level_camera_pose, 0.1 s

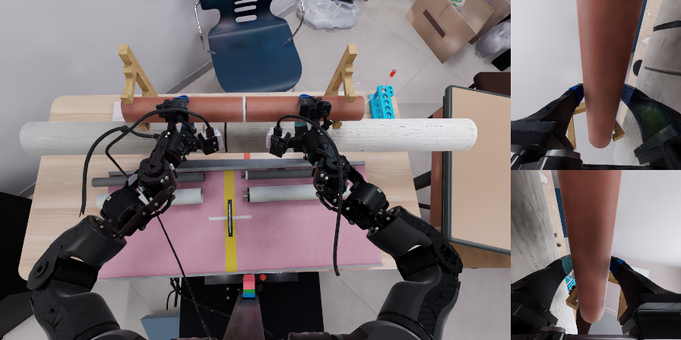R 116 544 309, -16 37 91, -1 -93 38, 57. L -144 544 302, 12 36 92, 1 93 -37, 56. Camera 833, 2 96 29, 100 -2 0
R529636327484537591499407538057 L464636326512536592501593463056

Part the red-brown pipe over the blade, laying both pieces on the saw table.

R529633327484538591499408538016 L464633325512537592501593463016
